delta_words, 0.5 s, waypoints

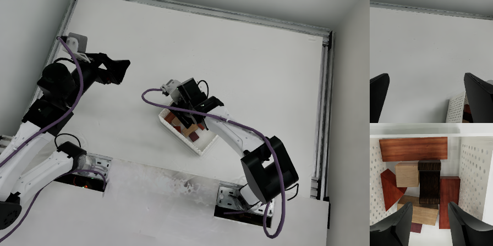R 12 925 281, -34 89 30, 66 1 75, 41. L -207 699 390, 49 16 86, 84 -36 -41, 86. Camera 998, 0 96 27, 100 0 0

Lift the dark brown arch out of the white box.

R right 2 down 18 near 3 cw 1 close 1 L right 0
